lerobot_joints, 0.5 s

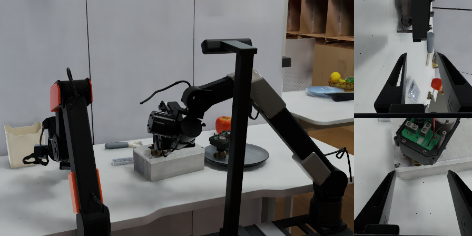R joints 80 131 -113 56 -57 72, 216 72 117, 85 0 -52, 0 -100 -1, 62. L joints 4 115 -31 -60 -27 -78, 443 295 49, 85 -37 -38, 33 -18 93, 36. Camera -902 494 528, 89 -36 -26, -38 -93 0
{"right_j1.pos": 79.9, "right_j2.pos": 130.8, "right_j3.pos": -113.2, "right_j4.pos": 56.3, "right_j5.pos": -56.6, "right_j6.pos": 71.6, "right_grip.pos": 66, "left_j1.pos": 4.1, "left_j2.pos": 115.0, "left_j3.pos": -31.3, "left_j4.pos": -60.1, "left_j5.pos": -26.8, "left_j6.pos": -77.6, "left_grip.pos": 39}

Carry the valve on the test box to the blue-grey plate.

{"right_j1.pos": 78.0, "right_j2.pos": 133.2, "right_j3.pos": -116.6, "right_j4.pos": 56.2, "right_j5.pos": -55.8, "right_j6.pos": 70.0, "right_grip.pos": 67, "left_j1.pos": 4.1, "left_j2.pos": 115.0, "left_j3.pos": -31.3, "left_j4.pos": -60.1, "left_j5.pos": -26.8, "left_j6.pos": -77.6, "left_grip.pos": 39}
